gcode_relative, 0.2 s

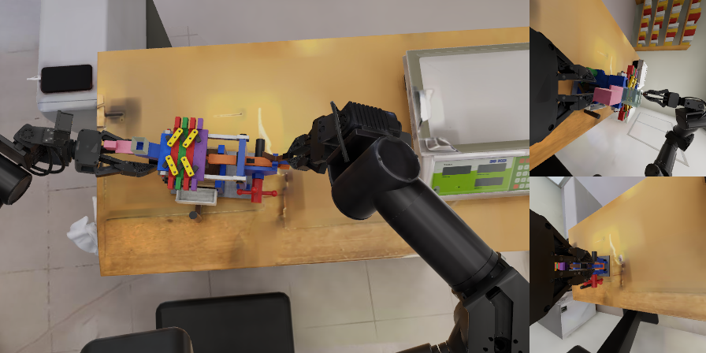R 436 -260 215, 6 41 -91, -99 13 -1, 12. L 473 51 112, -12 -93 -35, -98 6 17, 27. Camera 206 -187 1113, 21 -1 -98, -6 -100 0

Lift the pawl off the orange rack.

T1 G91 G1 X0.2 Y-1.4 Z-3.1 A0.8 B0.1 C0.1 S7.4
T2 G91 G1 X0.0 Y0.0 Z0.0 A0.0 B0.0 C0.0 S25.6
